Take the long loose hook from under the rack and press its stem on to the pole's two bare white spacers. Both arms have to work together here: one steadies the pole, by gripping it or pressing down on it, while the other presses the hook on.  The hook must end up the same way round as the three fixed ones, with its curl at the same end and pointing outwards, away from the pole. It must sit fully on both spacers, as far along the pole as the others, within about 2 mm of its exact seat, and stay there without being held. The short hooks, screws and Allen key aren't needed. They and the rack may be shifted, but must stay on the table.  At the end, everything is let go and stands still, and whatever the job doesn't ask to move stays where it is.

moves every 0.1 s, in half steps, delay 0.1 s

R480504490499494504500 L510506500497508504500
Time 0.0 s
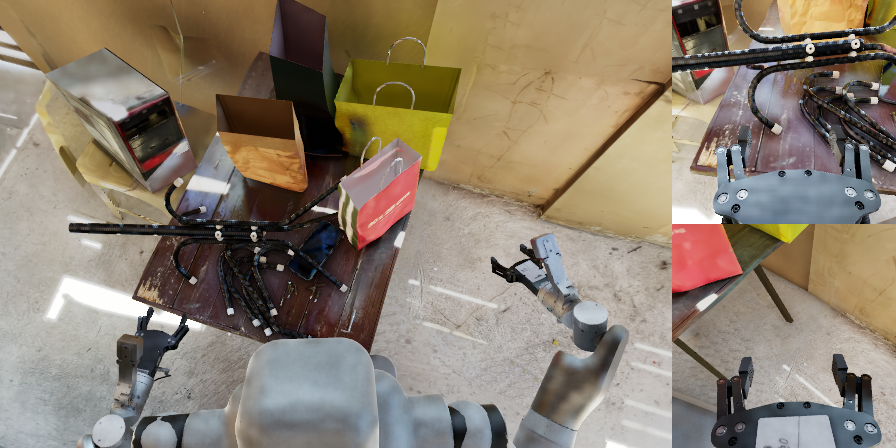C569 R603781342469559575592499539070e589762224 L410782308518527594598499481070e434737180

R459506481496486507500 L520510502494516507500
R427510467495476513500e518476473 L534518503491530513500
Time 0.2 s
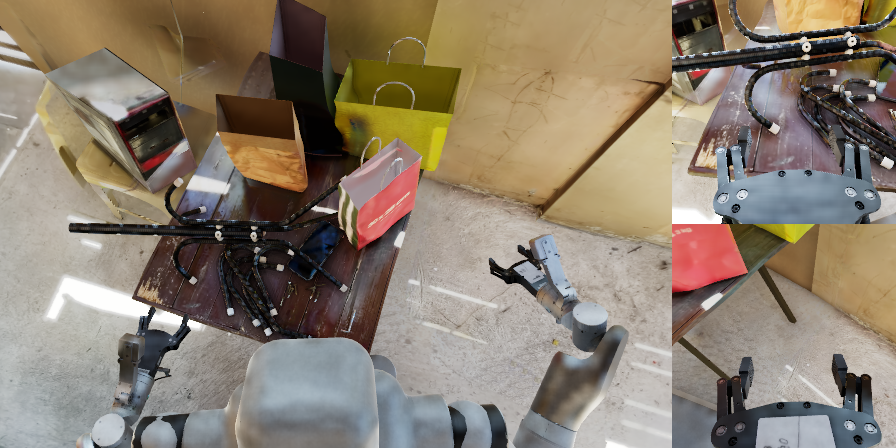C569 R599781341464559573590502543070e590761223 L413783308523530593597501476070e432737180

R406512458494468517500e525466468 L544524503489538514500
R396520450490462518500 L548526504489542516500
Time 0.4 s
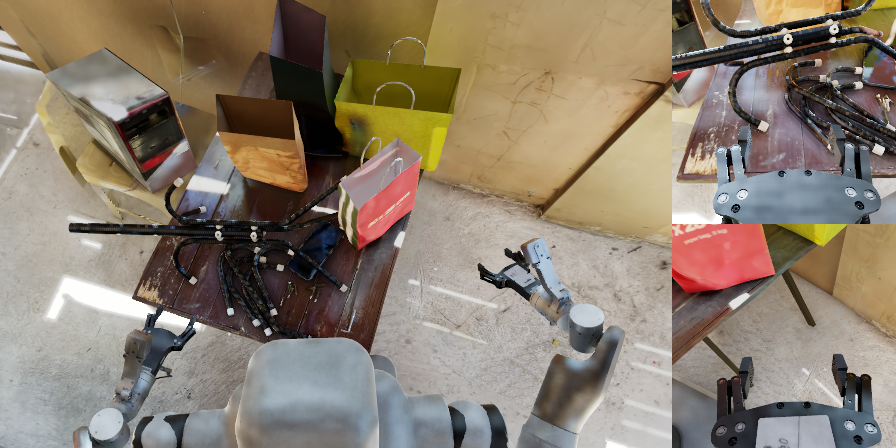C569 R589782337452556567584508553070e591759221 L417785308533535588593504463070e425737181

R390516449490460520500 L553526503488544518500
R387510452490462520500 L555528501488544518500
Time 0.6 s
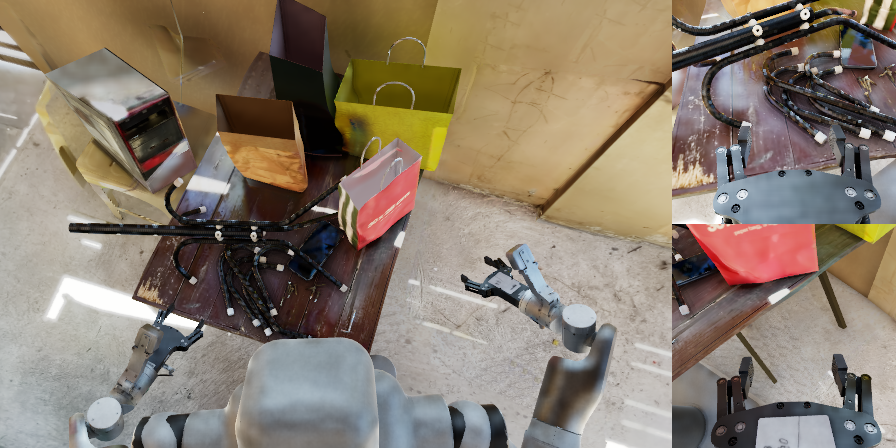C569 R577783331439554557575516565070e593757219 L423788309544541580585508449070e418737184

R387506454492462521500e539466498 L557528500488544518500
R385502456492460521491e548460506 L559526500488546518500
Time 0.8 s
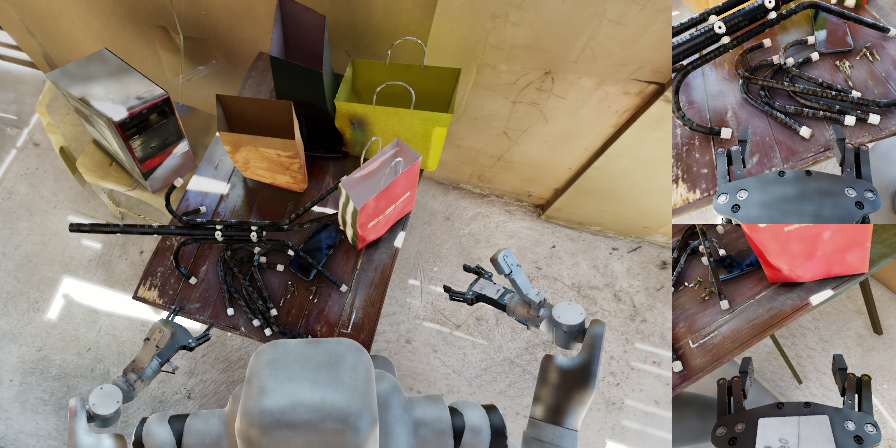C569 R569783328430551550567522571070e595755219 L427790308551546573578510439070e412737186

R388508450488460518491 L561524500488546518500e413496558
R385500454492460521484 L562526498488544518500
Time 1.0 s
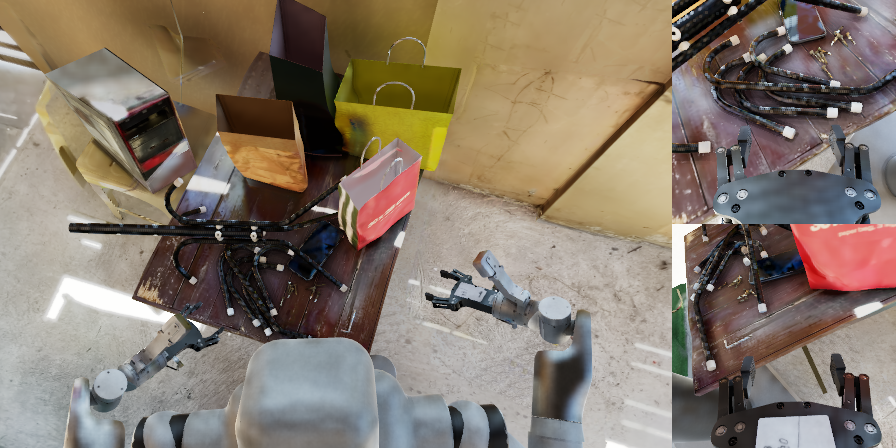C569 R554784322418546534551531581062e599752221 L435794308560554558563512424070e402737193

R384492460493460523489e535488548 L562526494488546518500
R391490465492462521486e539484559 L566524495489546516489
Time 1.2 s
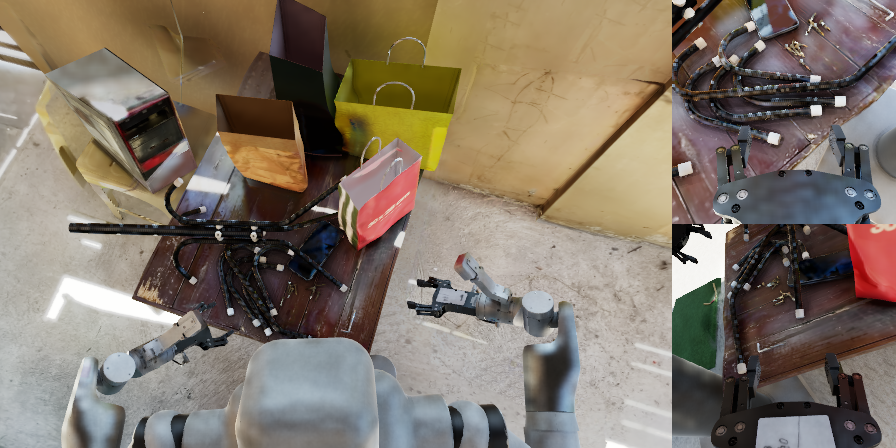C569 R542782318410538521535536586053e602751225 L441797307565561545549511414070e393737200

R401494465490462516491 L564524495488546518489
R423492476495472515491 L565526493488546518486
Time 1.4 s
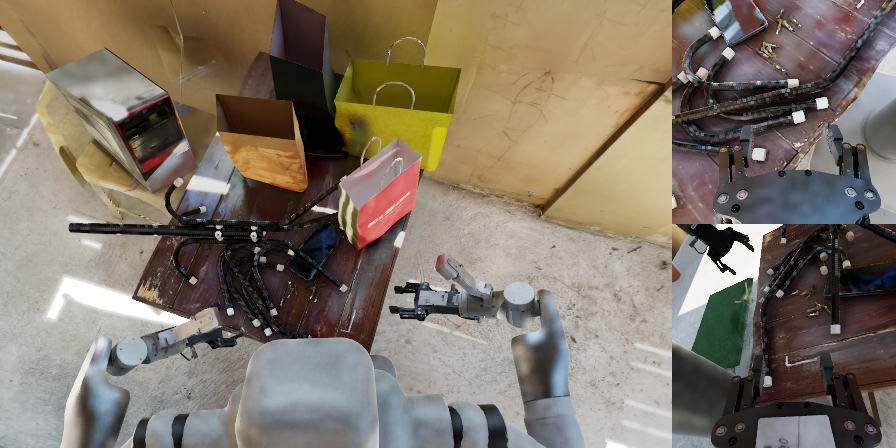C569 R531782314406534507521541588045e604751231 L448800306567567532534509407061e386737210

R444492484498480512495e515494544 L565524493490546518492
R471494494499490506500e527478530 L567524493490546518488
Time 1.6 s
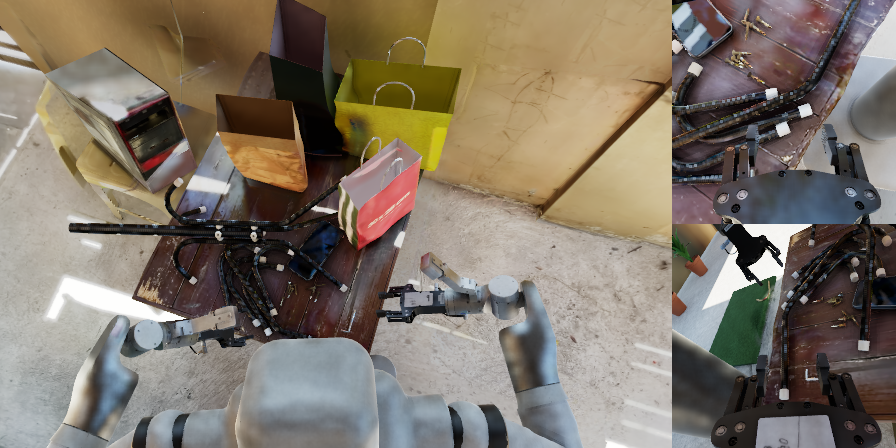C569 R525780312404528500513543589041e606751235 L455803305567572517518507402053e382739221

R495502497 L568524496490544518492
L568520498490542516489
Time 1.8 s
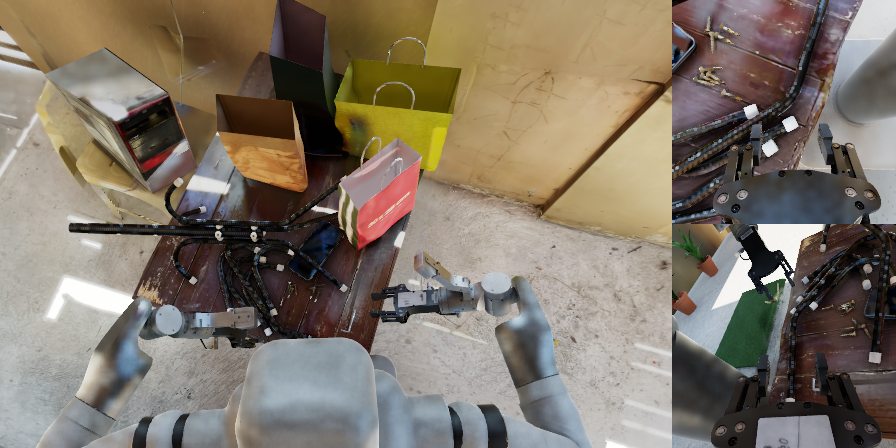C569 R524780312404529498511543590040e607750237 L461806303563578503501502400046e381743232

Re522474511 L572516498491540513493e525546615
Re528466514 L559512502494532509493e519524598
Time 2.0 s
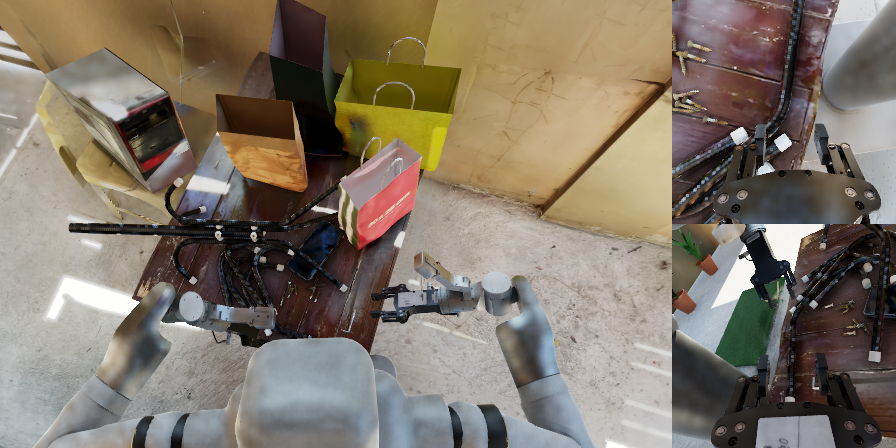C569 R524780312404528499511543590040e609748238 L469808302559580491487498401040e384748243

R503506496 L538510502496524507500
L520504504499510504500
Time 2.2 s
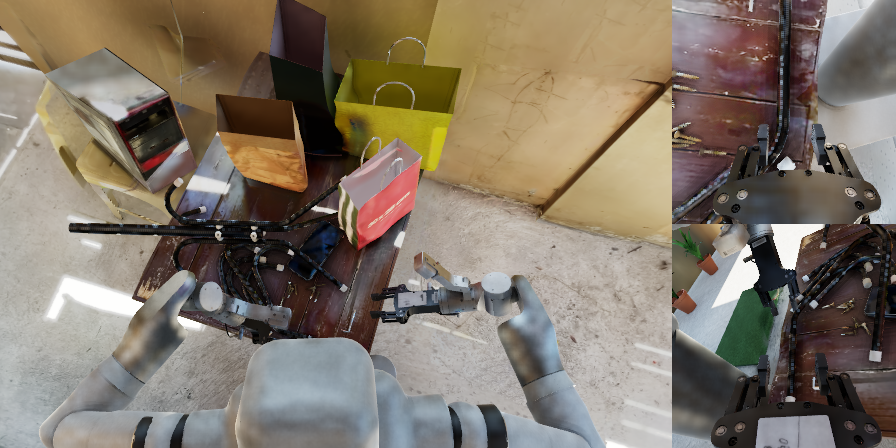C569 R525781312404529498511543590040e610746239 L472809302555582484478496403037e385750250

L507500504
hold
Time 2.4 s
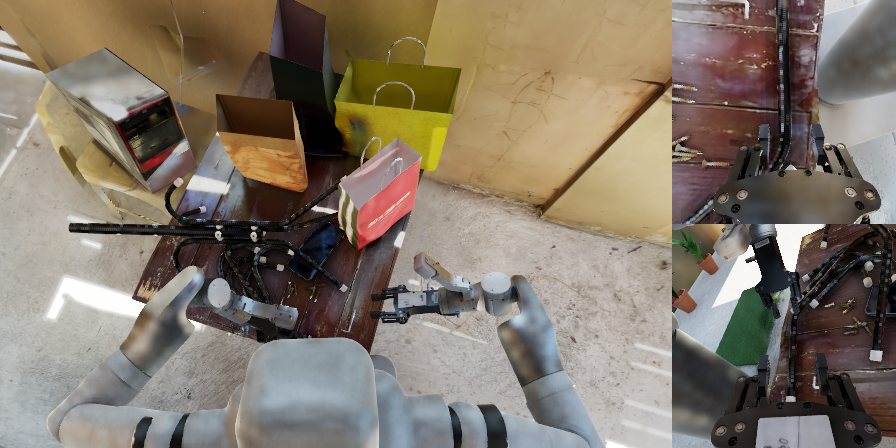C569 R524781312404529498511543589040e610746239 L473809302555582484477496403037e386751252

hold
hold
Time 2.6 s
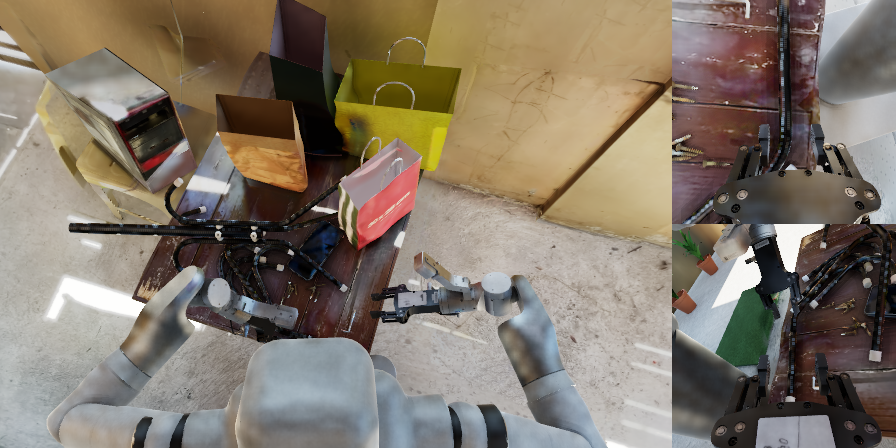C569 R524780312404529498511543589040e611745239 L473809302555582484477496403037e386751252

hold
hold
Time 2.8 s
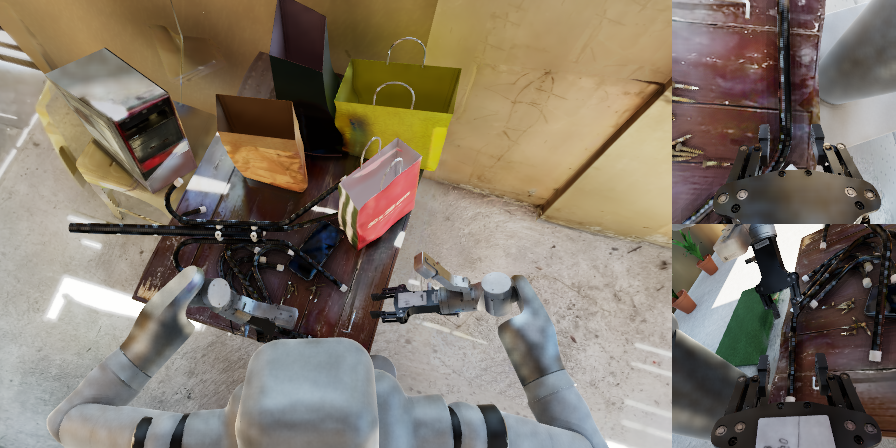C569 R524781312404529498511543589040e611745239 L473809302555582484477496403037e386751252

hold
L510514500500500500495
L519530498500500500495
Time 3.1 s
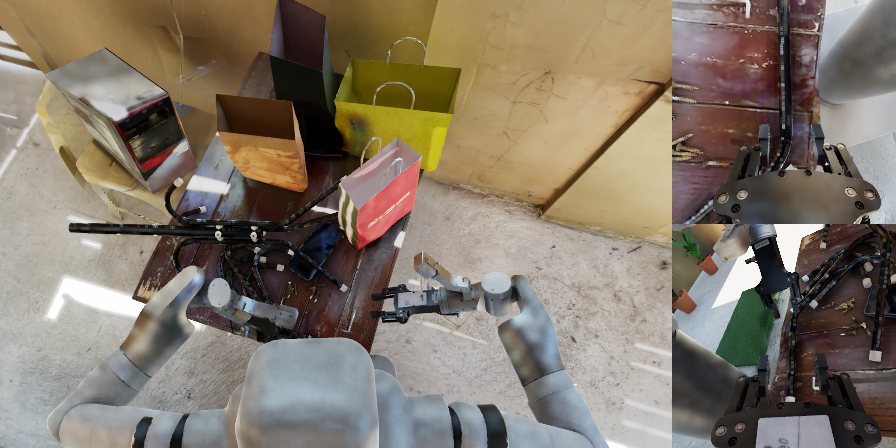C569 R524780312404529498511543589040e611745239 L474810302554582484477496403035e387751252

L524534495498500500493
L522534494498500500495e500496520
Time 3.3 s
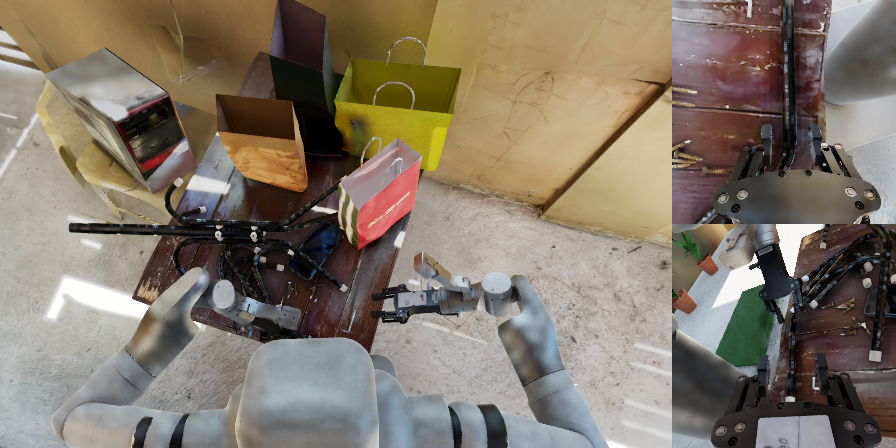C569 R524780312404529498511543589040e611745239 L476814302554582484478496403031e388752253

L520528494500500500494e493488523
L509526494
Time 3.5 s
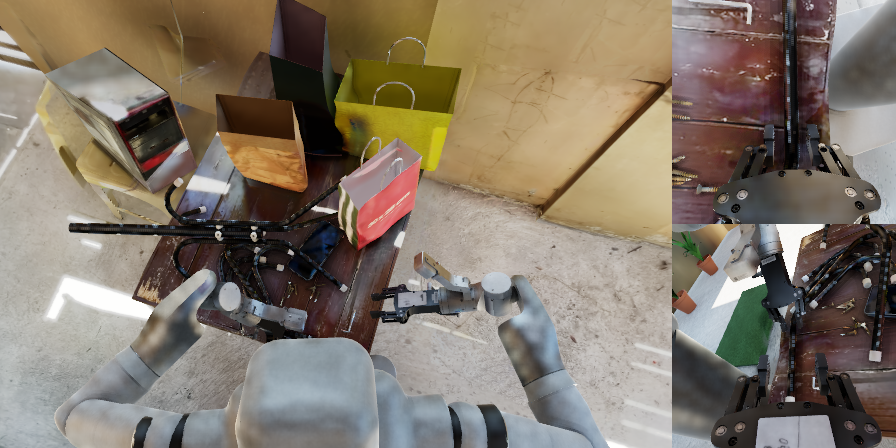C569 R524780312404529498511543589040e611745239 L478816302555582484478496403028e388752254

L505514497500500500473
L502504498498500500474
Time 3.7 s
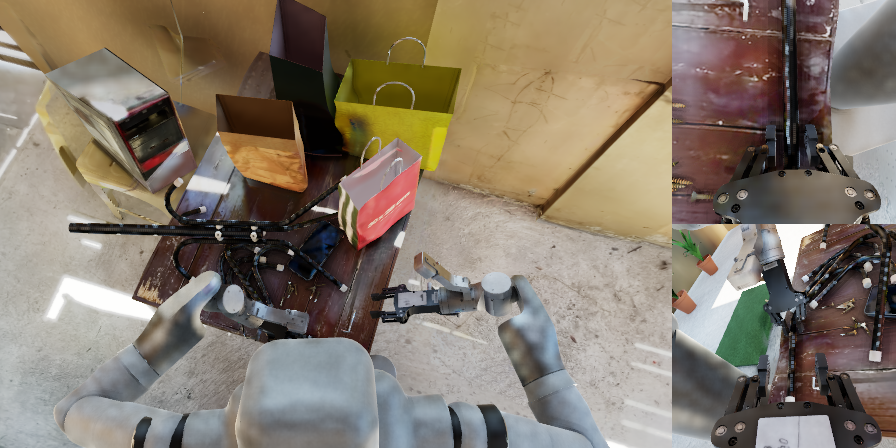C569 R524780312404529498511543589040e611745239 L479819301554582485477497403014e388752255

L500500498498500500487
L500500500500500500487
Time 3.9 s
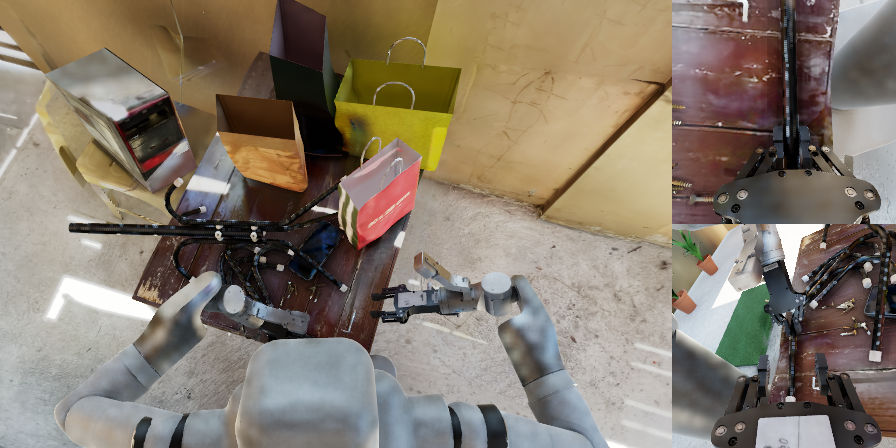C569 R524780312404529498511543589040e611745239 L479818301554582484477496403014e388752255

L500502500500500500487
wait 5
L500482492500498498490
L497466485503496496490
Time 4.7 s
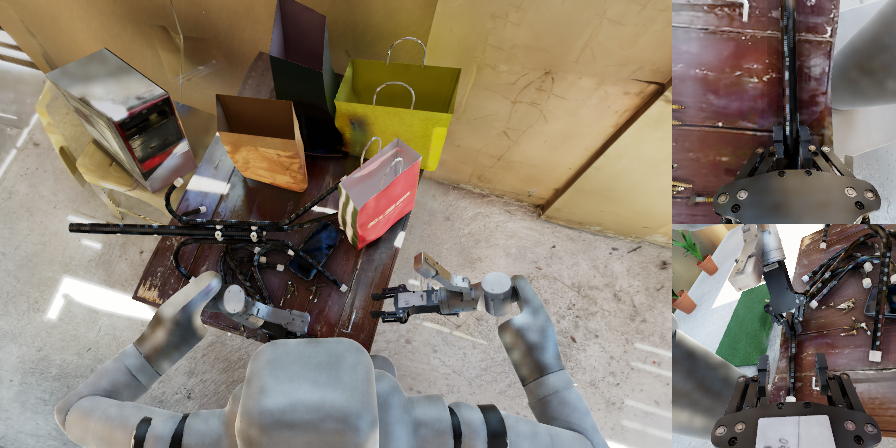C569 R524780312404529498511543589040e611745239 L479818300555582484478496403014e387751255

L489464455511490484490
Re518474512 L481472425518486473490e429408398
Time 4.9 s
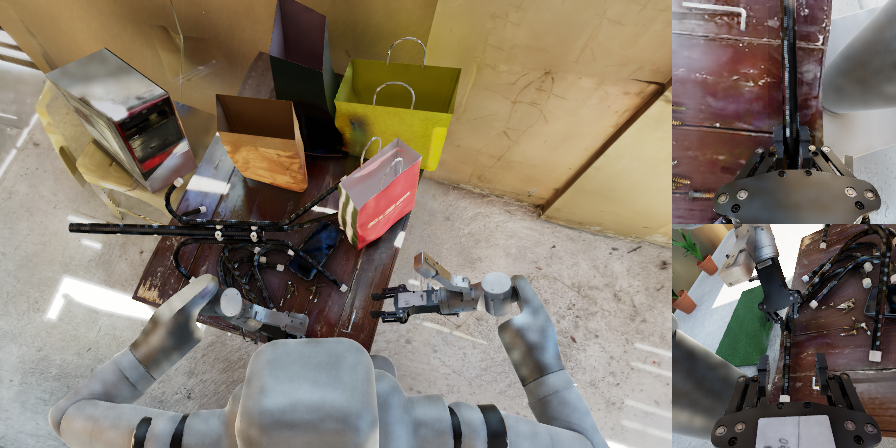C569 R524780312404529498511543589040e612744240 L479813299561579491482503402014e383747249

R480500506e514484521 L477488414520482473490e430386402
R462504508 L480494429524480474490
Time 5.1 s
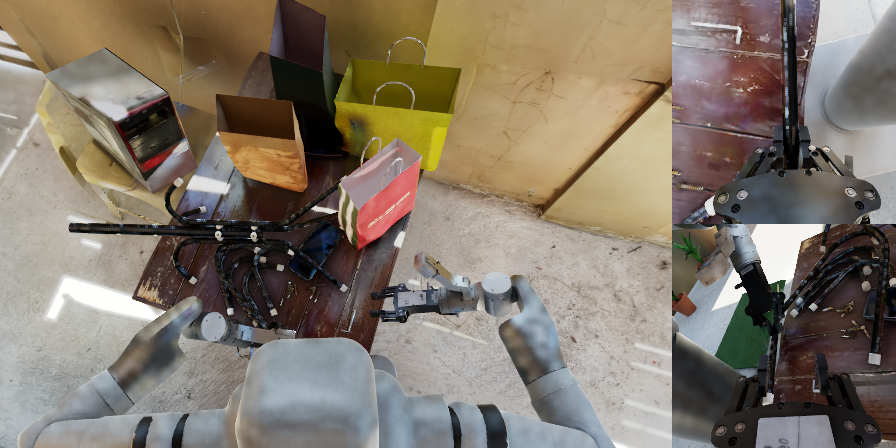C569 R524781313404529498512543589040e612744241 L477811292569572503490513401014e377737240

R427496520 L492494462529482479490
R403492527 L498498491534484484490
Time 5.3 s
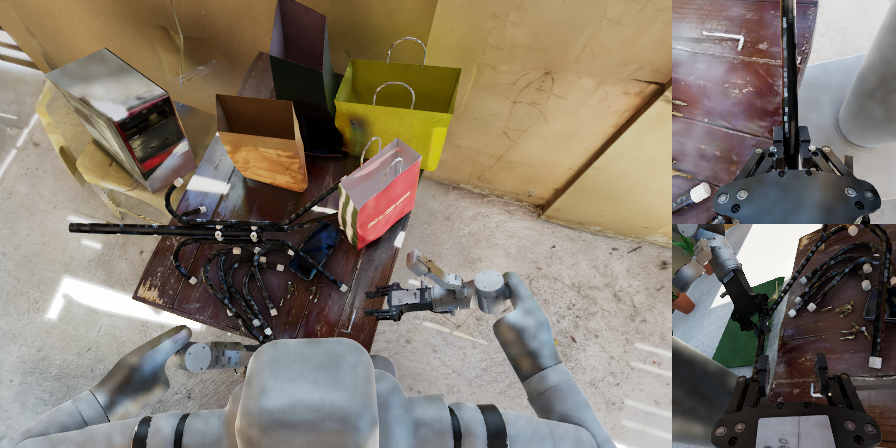C569 R517782315405530499513544589040e610747244 L476811288574565516499525403014e373729235

R387488532 L511488527541486490490
R383488533 L512490543541488498490
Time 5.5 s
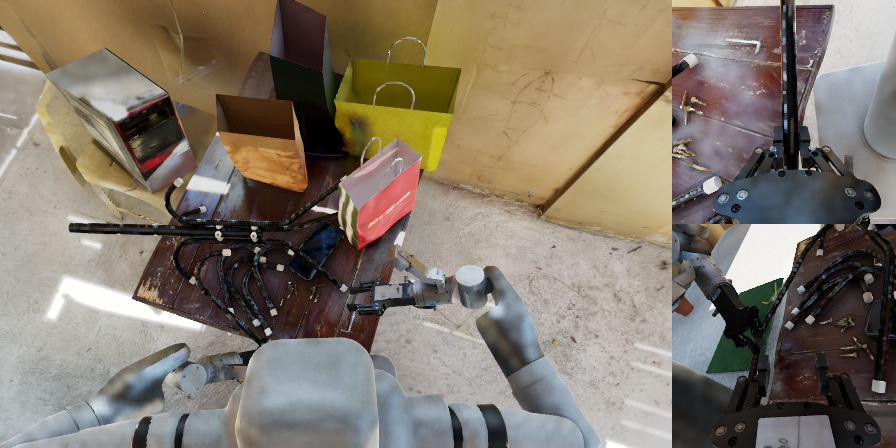C569 R506782318405530499513544589040e605753249 L477810291575559530505540409014e373727232

R383488533 L518476561545492499490
R383490533 L519474567547494501490
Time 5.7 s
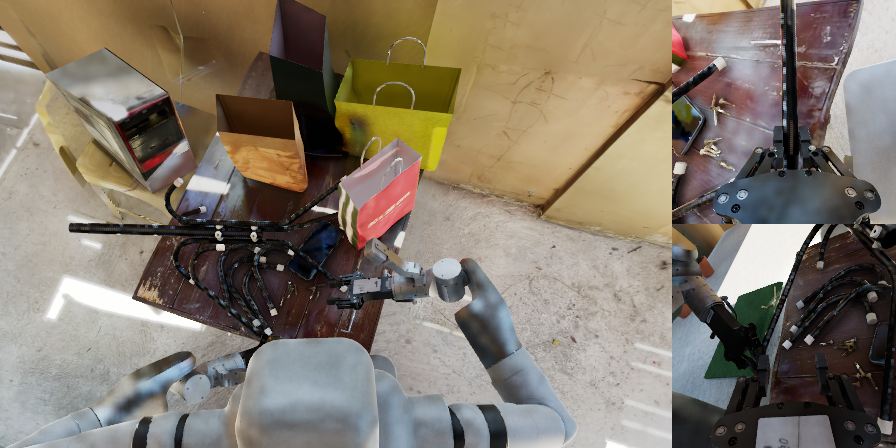C569 R495781321405530499512543589040e598759255 L478808297574553542507555417014e374730231

R383492533 L517470575546496503490
R383492531 L517464577546498505490
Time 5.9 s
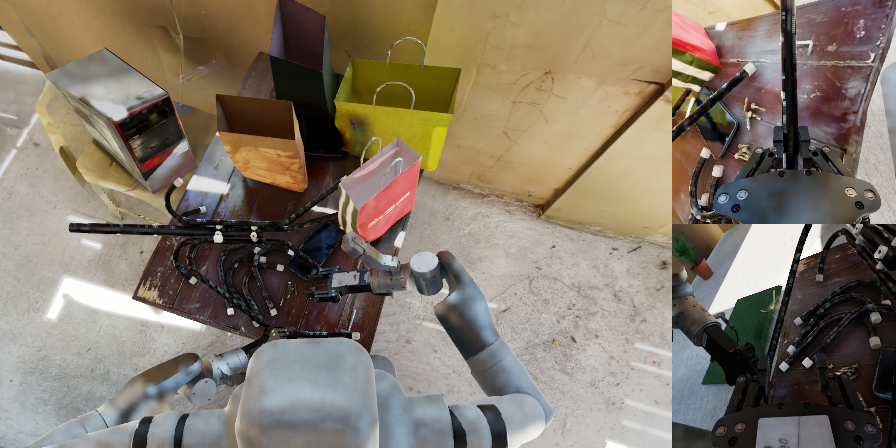C569 R486781324405530499512543589040e592763259 L480806303573548549507566425014e376733230

R390492530502500502495 L514462579546498505490e529550490
R396492528500500500495 L517462575544498505490e530550492
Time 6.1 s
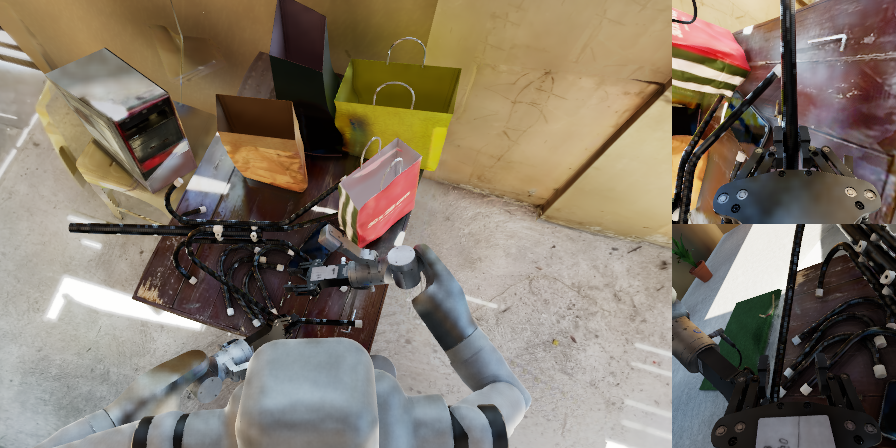C569 R472780328404529499512543590039e582767266 L482802312571539558505580441014e379739229

R420494520 L510468559534498505490
R442494515e450510522 L508474542524500503490
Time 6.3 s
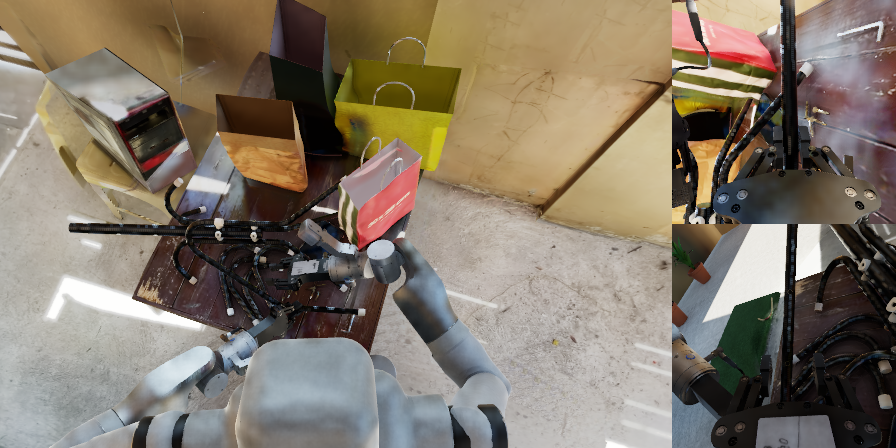C569 R465780330405530499512543589036e577769270 L482799317571534562504586449014e381742229

R474500507e474506507 L506486522512500500490
R492498500 L502492509
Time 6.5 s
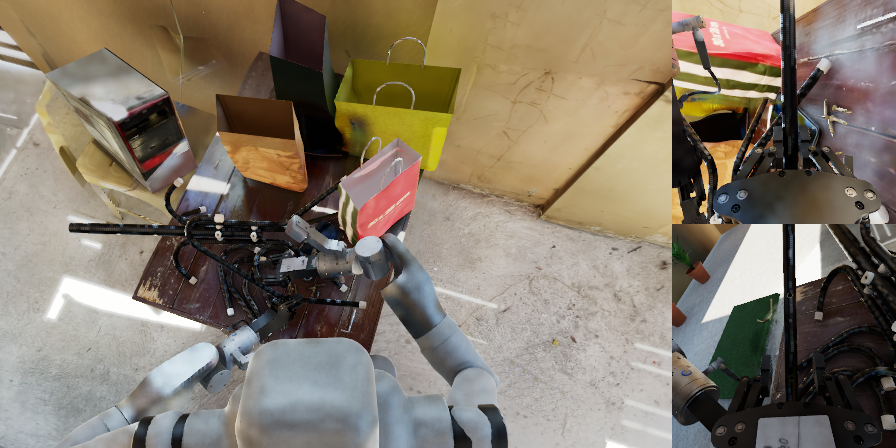C569 R459779331405530498512543589036e572770272 L483797321570530565503590456014e382744229

L502494502
L502494502
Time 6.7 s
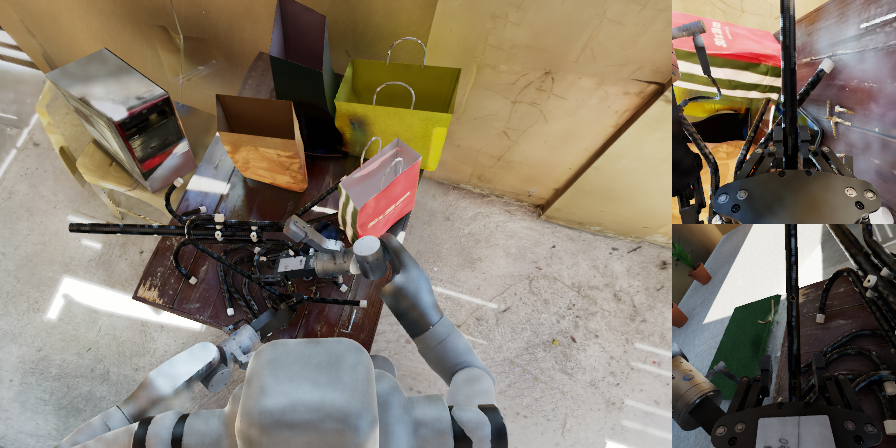C569 R459779331405530498512543589036e571770272 L483797321570530565503590456014e382744230

L502496502
L502496502
L502496502
hold
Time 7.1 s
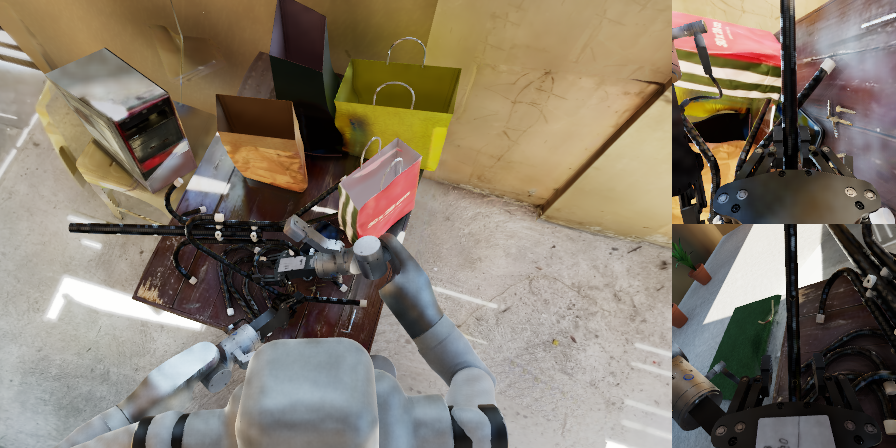C569 R459779332405530499512543589036e572770272 L483797321570529565503590456014e382744230

hold
hold
